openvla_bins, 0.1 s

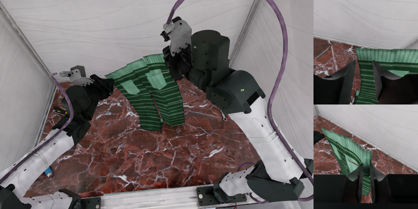R 38 -137 547, -49 -55 67, 81 -58 12, 12. L -203 -95 714, 12 -80 58, 86 -20 -46, 31. Camera 854, -1 -57 -82

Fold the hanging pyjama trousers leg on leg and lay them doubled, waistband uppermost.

128 128 128 128 128 128 0 128 128 128 128 128 128 84
